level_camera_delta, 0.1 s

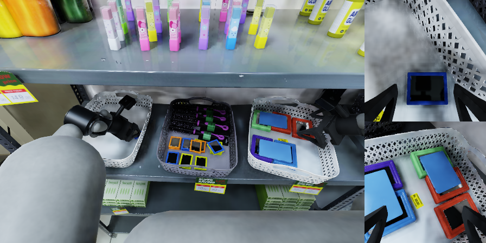R 399 418 394, -38 67 64, 69 -26 68, 86. L -195 518 464, 36 79 50, 82 0 -58, 65. Base. Camera 547, 0 72 70, 100 0 0

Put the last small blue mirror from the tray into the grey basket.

R500500500500500500501 L499507501500500500502 B500500500
